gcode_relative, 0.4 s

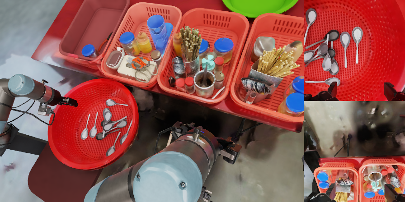R 371 -560 431, 48 -2 -88, -1 100 -3, 88. L 318 142 90, 11 3 -99, -25 97 0, 85. Camera 247 -594 973, 25 35 -90, 43 -87 -22

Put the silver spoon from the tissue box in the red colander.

T2 G91 G1 X0.3 Y-0.3 Z1.1 A0.0 B0.0 C0.0 S87.2
